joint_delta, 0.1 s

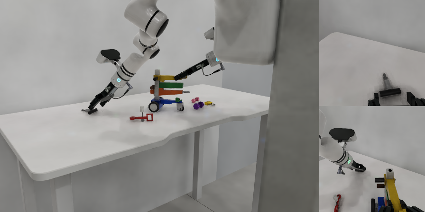R joints -22 118 -130 -107 -160 -22 -199, 340 -32 140, 72 49 -49, 56 -83 0, 18. L joints -39 -118 123 51 12 -52 -83, 510 239 37, 65 25 -71, 36 -93 0, 61. Camera -465 763 318, 73 -63 -26, -65 -76 0

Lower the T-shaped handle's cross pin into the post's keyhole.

R500500500500500500500482 L466490489423497546487501
